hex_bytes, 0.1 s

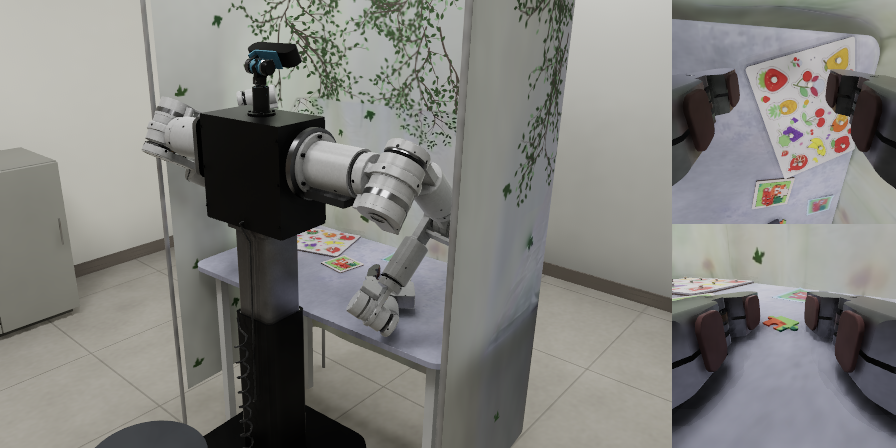R 172 851 1885, 7 9 99, 100 4 -8, 58. L -237 752 2179, 17 97 20, 64 -26 73, 102. Camera 869, 0 34 94, 100 0 0

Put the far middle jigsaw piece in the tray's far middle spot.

7FE7F07FB8357FC7FA6D3800800800800800800000
